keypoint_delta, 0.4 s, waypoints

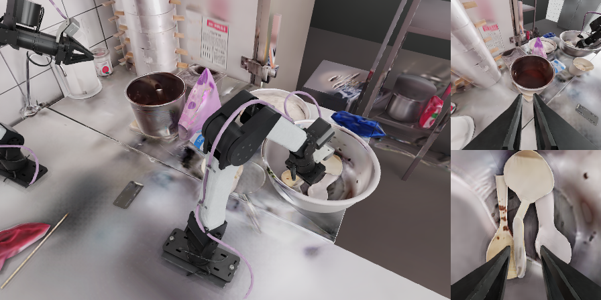R 272 734 619, 35 89 28, 64 0 -77, 44. L -412 472 869, 81 48 32, 38 -1 -93, 15. Camera 783, 1 71 70, 100 -2 0

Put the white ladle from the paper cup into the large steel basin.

R479345490498499504504499497 L500500500498500504501500496
